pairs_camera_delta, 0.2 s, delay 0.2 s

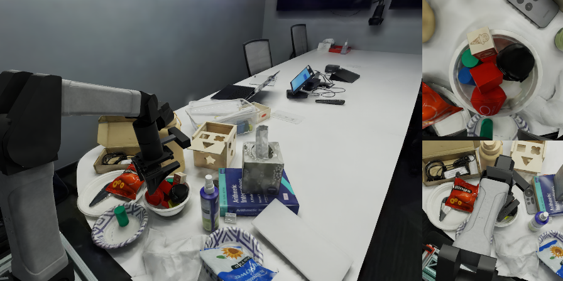R -190 129 633, 7 82 56, 58 43 -69, 68. Camera 558, -3 -85 -52

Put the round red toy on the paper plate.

position x=+18 y=-10 z=+10 rotation rx=+2.0 ry=+8.0 rz=+8.0 grip=-1
